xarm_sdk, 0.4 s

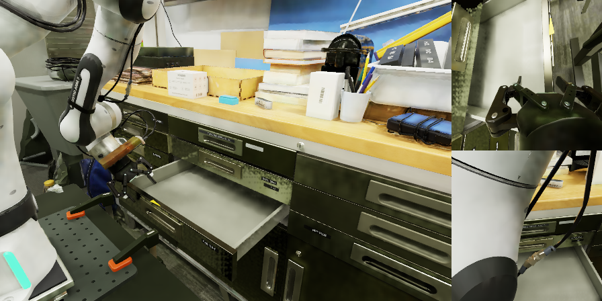R 374 228 67, 33 -54 -77, -93 -4 -38, 88. Camera 6 -491 535, 67 64 -38, 69 -72 1
arm.set_servo_cartesian([373.6, 227.6, 67.1, -154.0, -30.8, -101.8])
arm.set_gripper_position(850)

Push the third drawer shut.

arm.set_servo_cartesian([407.7, 226.3, 92.6, -128.0, -26.5, -117.0])
arm.set_gripper_position(848)
